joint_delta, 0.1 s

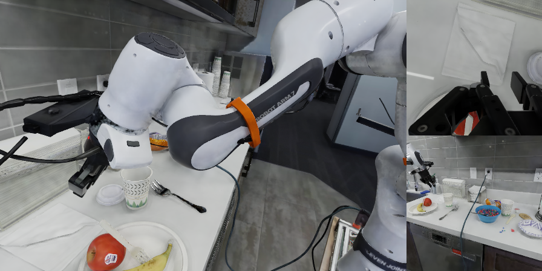R joints 27 21 16 -103 -32 147 -147, 578 477 177, 46 16 -87, 49 -87 10, 34. Camera 182 647 487, 51 -76 -40, -79 -60 13

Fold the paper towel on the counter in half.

done
